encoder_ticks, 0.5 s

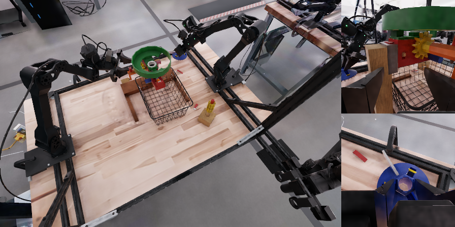R joints -71 71 33 -14 -3 -3, 290 -350 85, 56 24 -80, 40 -92 1, 27. L joints 41 122 66 63 71 -6, 180 -6 195, -51 -86 3, -86 51 0, 57. Camera -445 102 774, 44 -23 -87, -46 -89 1
1242,2852,2419,1889,2017,2011,27,2511,3440,2802,2767,2861,1976,57

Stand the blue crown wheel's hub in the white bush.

1295,2858,2496,1843,2036,2038,0,2511,3440,2802,2767,2861,1976,58
